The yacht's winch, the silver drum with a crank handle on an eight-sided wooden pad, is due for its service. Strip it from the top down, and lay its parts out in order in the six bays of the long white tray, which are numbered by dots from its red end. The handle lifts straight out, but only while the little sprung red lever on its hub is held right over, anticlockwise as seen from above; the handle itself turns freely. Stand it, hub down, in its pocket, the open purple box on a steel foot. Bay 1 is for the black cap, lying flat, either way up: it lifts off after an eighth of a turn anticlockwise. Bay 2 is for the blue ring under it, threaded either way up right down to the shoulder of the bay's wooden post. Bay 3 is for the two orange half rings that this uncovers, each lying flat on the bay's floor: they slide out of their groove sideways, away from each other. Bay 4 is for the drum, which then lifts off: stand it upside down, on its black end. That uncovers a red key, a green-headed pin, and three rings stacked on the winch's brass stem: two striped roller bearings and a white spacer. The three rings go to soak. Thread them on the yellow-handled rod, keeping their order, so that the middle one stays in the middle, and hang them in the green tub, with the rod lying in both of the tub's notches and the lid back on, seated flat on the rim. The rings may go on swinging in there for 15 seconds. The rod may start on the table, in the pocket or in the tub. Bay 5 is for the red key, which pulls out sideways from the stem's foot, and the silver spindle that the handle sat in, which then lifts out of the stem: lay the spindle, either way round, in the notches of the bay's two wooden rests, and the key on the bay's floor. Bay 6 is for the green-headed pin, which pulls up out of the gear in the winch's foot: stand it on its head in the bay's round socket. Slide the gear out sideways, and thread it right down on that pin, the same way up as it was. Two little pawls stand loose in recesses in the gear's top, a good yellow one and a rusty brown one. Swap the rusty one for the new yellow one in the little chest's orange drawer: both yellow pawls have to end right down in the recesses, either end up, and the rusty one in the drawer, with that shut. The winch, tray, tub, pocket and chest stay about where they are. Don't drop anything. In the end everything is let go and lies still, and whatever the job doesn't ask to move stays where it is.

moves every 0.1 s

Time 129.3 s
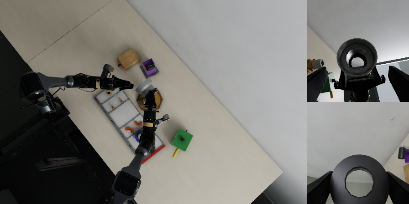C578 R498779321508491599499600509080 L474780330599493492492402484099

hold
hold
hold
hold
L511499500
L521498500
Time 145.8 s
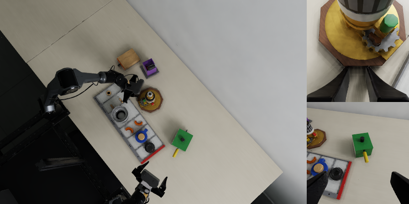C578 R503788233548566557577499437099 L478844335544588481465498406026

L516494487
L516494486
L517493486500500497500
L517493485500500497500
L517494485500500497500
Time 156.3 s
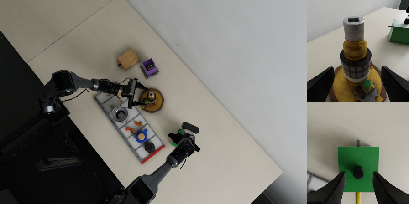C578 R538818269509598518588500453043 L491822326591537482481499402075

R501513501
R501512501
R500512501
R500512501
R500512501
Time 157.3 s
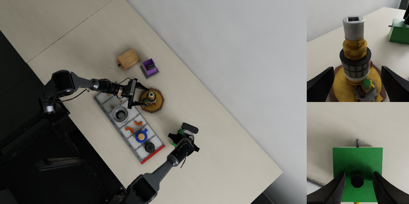C578 R538825269510598518588500453043 L491823326591537482481499402075

R499503501
R500502501
hold
hold
hold
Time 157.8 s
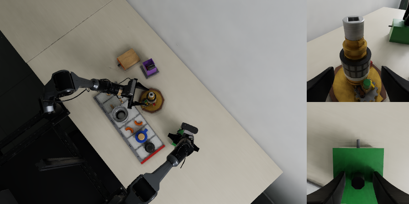C578 R538825269510598518589500454043 L491823326591537482481499402075

hold
R500500500500500500494
R500500500500500500494
R500500500500500500488
R500500500500500500488
R500500500500500500488
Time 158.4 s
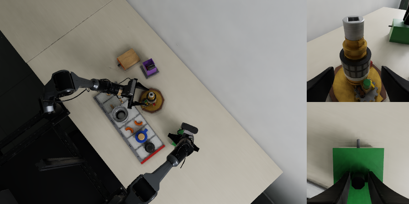C578 R538825269510598518589500454026 L491823326591537482481499402075

R500500500500500500488
R500500500500500500488
R500500500500500500489
R500500500500500500490
R500500499500500500494
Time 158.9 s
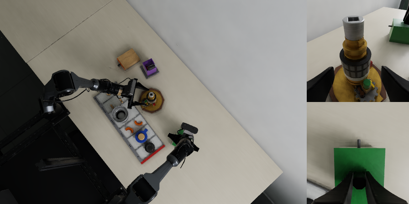C578 R538825269510598518589500454018 L491823326591537482481499402075

R500500500500500500494
R500500500500500500494
R500500500500500500504
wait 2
R500486499
R501472498
R513472489500504500500
R525475481500508499500
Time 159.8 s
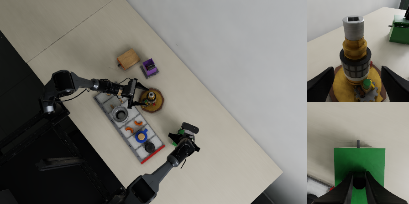C578 R539821269510598518588500453018 L491823326591537482481499402075

R531483476500511499500
R535492473500511499500
R535499473499511500500
R536504471499510501500
R532515474499509501500
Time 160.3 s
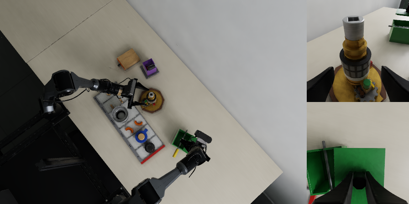C578 R553820259513598517581500441018 L491823326591537482481499402075

R528523478499508500500
R523527484499507500500
R519526490500505499500
R514523493500504498500
R511519495501503498500
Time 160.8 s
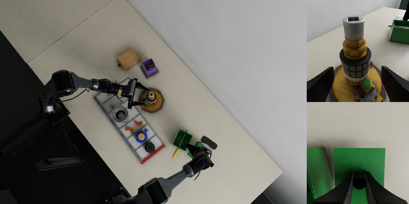C578 R559832254513598515576500435018 L491823326591537482481499402075

R509516495
R507513495
R505511497
R503509498
R503508498
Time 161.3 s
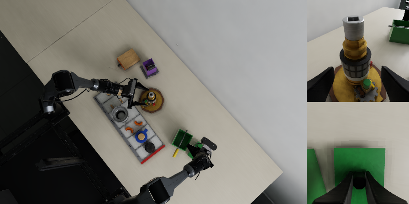C578 R561837253514598515576500434018 L491823326591537482481499402075

R503508498
R503508498
R503507498
R502504498
R502502498
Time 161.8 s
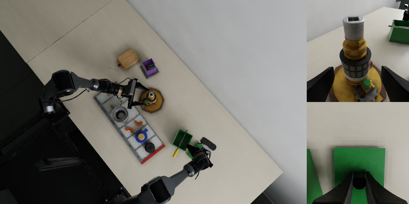C578 R560840253514598515576500435018 L491823326591537482481499402075

R502500498
R503499498
R503499498
R503499498
R502499498
R502499499
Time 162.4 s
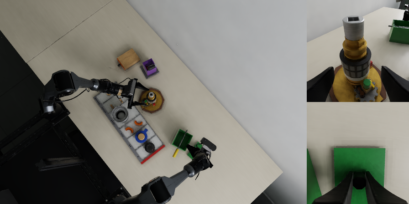C578 R561841252514598515575500434018 L491823326591537482481499402075

hold
hold
hold
R501499501500500500524
R501499501500500500524
R501499500500500500515
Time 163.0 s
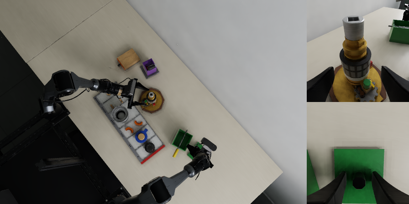C578 R561840252514598516575500434040 L491823326591537482481499402075

hold
hold
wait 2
R495481500
R492461500500499500500
R480456501502496498500
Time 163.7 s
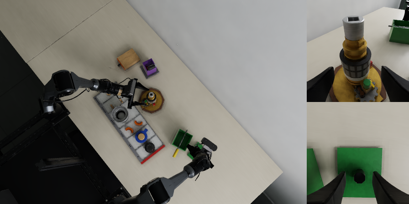C578 R560834252514598516575500434041 L491823326591537482481499402075

R470460502503493497500
R463472503503492497500
R458483505503490497500
R458487505504490497500
R461488505505491496500
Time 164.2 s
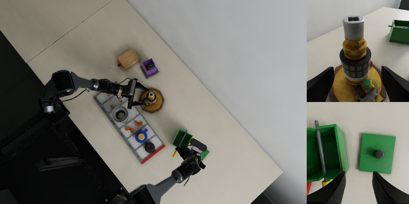C578 R545824252515597522582501443041 L491823326591537482481499402075

R474491505504494497500
R478495505503494497500
R479498504503495497500
R479499503503495497500
R482499504502495497500
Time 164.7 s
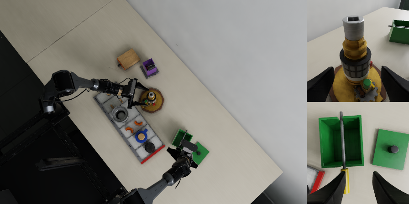C578 R537822253515595526586501448041 L491823326591537482481499402075

R485498503502496498500
R487498503502497498500
R488499502502497498500
R488499503502497498500
R488499503501497498500
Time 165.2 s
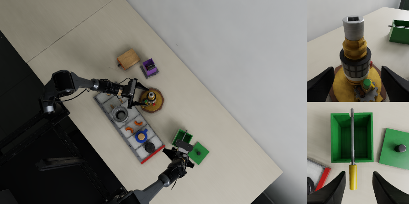C578 R532822253516595529588500452041 L491823326591537482481499402075

R489499503501498498500
R493499502
R496499501
R497499501
R497499501
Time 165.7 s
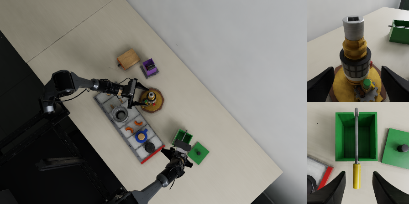C578 R531822253516594529588500453041 L491823326591537482481499402075

R497499501
R498499501
hold
hold
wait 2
R500509501
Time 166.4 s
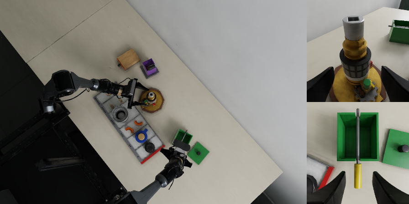C578 R530822254517594530588499453041 L491823326591537482481499402075

R500515502
R500519503500499501500
R499516502
R499515500
R500514500
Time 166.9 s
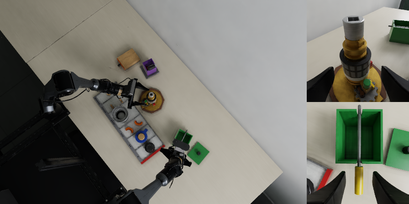C578 R530826254517594531589499454041 L491823326591537482481499402075

R500514499
R500514499
R500513499
R500514499
R499512499
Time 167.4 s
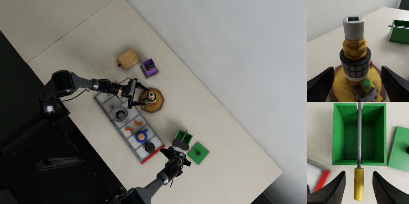C578 R530830255517594531589499454041 L491823326591537482481499402075

R499509499
R499507499
R500505499
R499505499
R499505499
R499505499
R500504499
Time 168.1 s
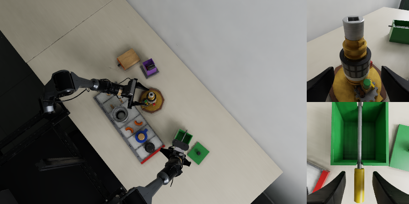C578 R530832254516594530589500454041 L491823326591537482481499402075

R500502499
hold
hold
hold
R500500500500500500460
R500500500500500500460
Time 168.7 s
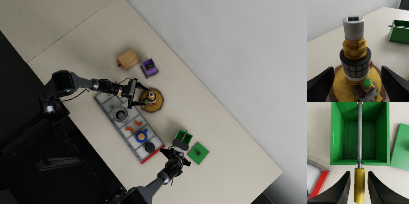C578 R530832254516594530589500454021 L491823326591537482481499402075

R500500500500500500474
R500500500500500500486
R500500500500500500486
R500500500500500500486
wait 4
R499482501
R499463502501501501490
R498457511504508505490
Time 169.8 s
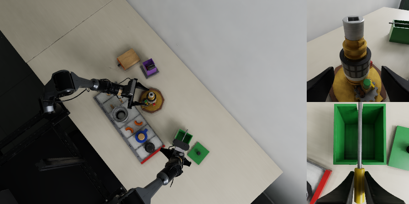C578 R530827255515594531588501452015 L491823326591537482481499402075

R498459518507513508490
R497469524509517510490
R497476526510519511490
R496478528510520512490
R496480529511520513490
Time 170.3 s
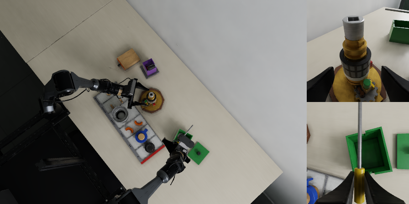C578 R529817264511592538573518434015 L491823326591537482481499402075

R495481529510520514490
R495482529510519515490
R494482528510519515490
R494481528510518516490
R493480528510518516490
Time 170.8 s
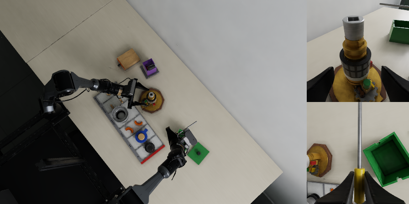C578 R528811276505588548547540421015 L491823326591537482481499402075

R492480528509518516490
R491479528509517517490
R491479528509517518490
R490478528509516518490
R489478528509516519490
